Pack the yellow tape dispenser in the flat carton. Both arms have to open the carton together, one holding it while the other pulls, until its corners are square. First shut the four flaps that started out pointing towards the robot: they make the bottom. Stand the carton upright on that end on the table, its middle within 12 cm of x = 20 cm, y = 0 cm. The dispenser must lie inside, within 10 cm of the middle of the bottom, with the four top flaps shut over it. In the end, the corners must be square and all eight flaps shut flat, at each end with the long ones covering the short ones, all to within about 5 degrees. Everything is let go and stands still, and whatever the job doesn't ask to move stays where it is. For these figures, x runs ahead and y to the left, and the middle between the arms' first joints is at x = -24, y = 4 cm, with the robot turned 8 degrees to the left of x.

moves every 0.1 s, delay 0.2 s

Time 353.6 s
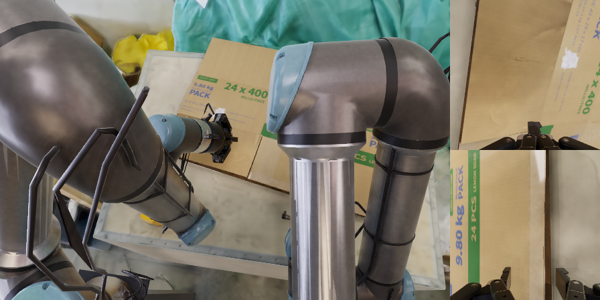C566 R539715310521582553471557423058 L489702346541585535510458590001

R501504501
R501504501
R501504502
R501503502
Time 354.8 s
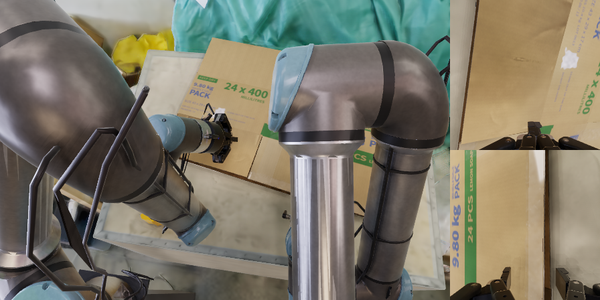C566 R540717311521582553471557423058 L489703346541585535510458590001

R500504500
R500503500
R500504500
R500504500
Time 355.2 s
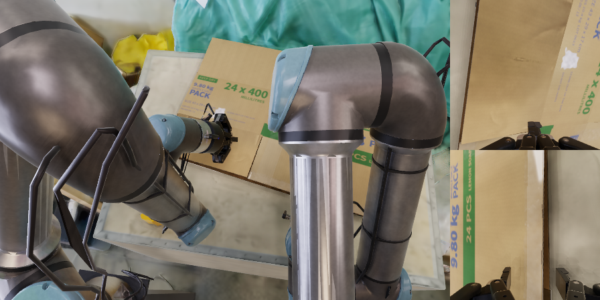C566 R540718311521582553471557423058 L489703346541585535510458590001

R500504500
R500504500
R500504500
R500504500
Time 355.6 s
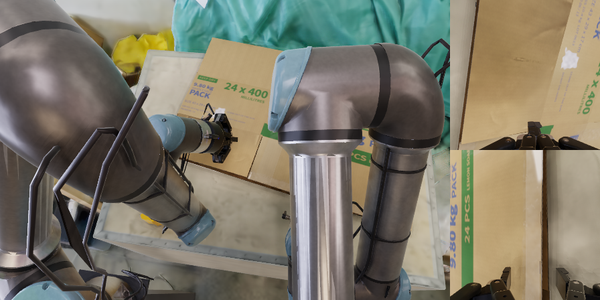C566 R540719311521582553471557423058 L489703346541585535510458590001

R500500500
hold
R500499499
R500498499
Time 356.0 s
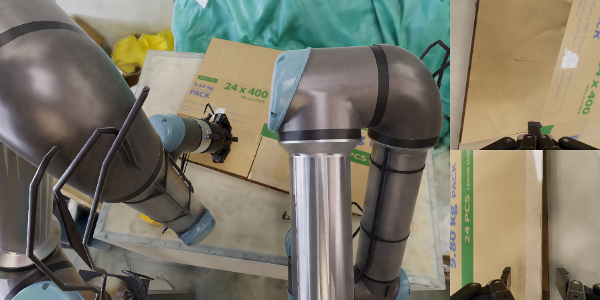C566 R540719311521582554471558424058 L489703346541585535510458590001

R500497499
R500497499
R500498499
hold
hold
